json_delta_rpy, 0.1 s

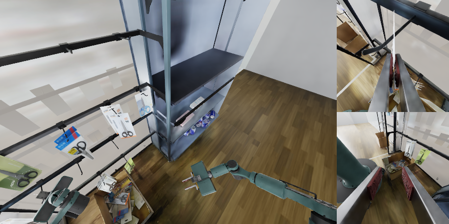R 444 -98 620, -23 85 -48, 96 26 0, 30. L 379 578 688, 8 71 -70, 99 -11 -1, 2. Base. Camera 303 0 1383, 68 0 -73, 0 -100 0

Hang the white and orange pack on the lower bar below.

{"left": {"position": {"x": -3.3, "y": -4.1, "z": 2.0}, "rotation": {"roll": -1.6, "pitch": 0.5, "yaw": -0.1}, "grip": 0.00}}
